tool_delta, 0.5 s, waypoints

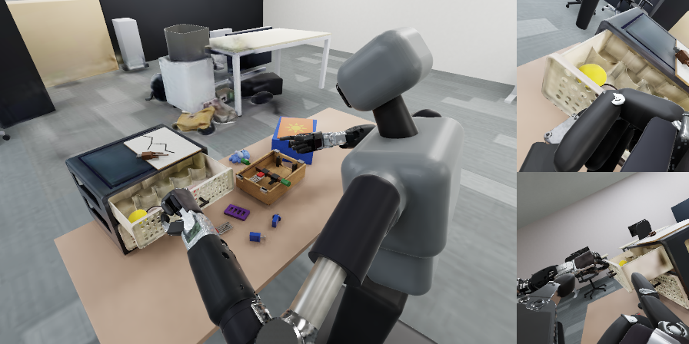R 99 430 770, -80 -26 -55, -60 43 68, 58, tips 23 4 163, 10 75 151, -2 34 79, -16 33 80, -26 24 71. L -233 481 482, -80 43 42, 21 -45 87, 0, tips -24 38 156, -10 47 144, 2 34 81, 17 33 81, 27 23 72. Camera 679, 0 59 81, 100 0 0

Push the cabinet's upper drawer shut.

R500500500500500500506t500501500i500499500 L508514527499500500500i500500500m500500500
